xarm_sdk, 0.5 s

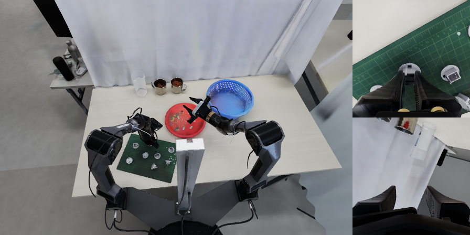R 398 -63 214, 74 65 -15, -66 67 -34, 48. L 267 158 48, -1 -1 -100, -74 -68 1, 16. Camera -161 35 972, 53 -3 -85, -6 -100 0
right.set_servo_cartesian([397.9, -62.8, 214.0, -114.5, 68.4, -71.7])
right.set_gripper_position(406)
left.set_servo_cartesian([266.9, 157.8, 47.9, 179.5, 0.0, -47.5])
left.set_gripper_position(137)

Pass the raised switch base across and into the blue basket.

right.set_servo_cartesian([389.7, -39.8, 177.7, -116.0, 69.3, -68.1])
right.set_gripper_position(401)
left.set_servo_cartesian([315.7, 119.7, 103.8, 171.7, -7.3, -43.3])
left.set_gripper_position(0)
